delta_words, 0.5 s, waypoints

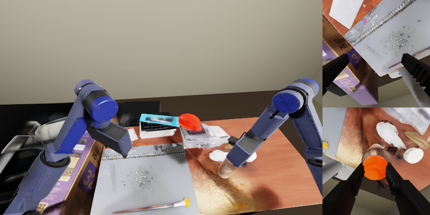R 281 496 225, -1 100 -1, 80 1 61, 31. L -168 488 251, 0 100 0, 88 0 -47, 82. Base. Camera 654, 0 72 70, 100 -1 0

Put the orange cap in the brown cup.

R near 1 tipaway 0 open 14 B500500500
